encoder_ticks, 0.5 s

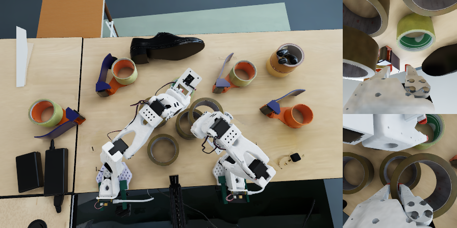R joints -47 -33 13 90 -90, 131 -82 117, 24 17 -96, 64 -77 3, 9. L joints 46 19 -33 59 95, 225 -46 124, 46 -50 -73, 73 68 -2, 21. Camera 6 14 696, 26 -3 -96, -5 -100 2
1516,1671,2191,3069,1023,9,2569,2268,1676,2723,3127,21

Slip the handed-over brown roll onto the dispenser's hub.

1371,1715,2160,3036,1123,0,2574,2038,1739,2916,3067,22
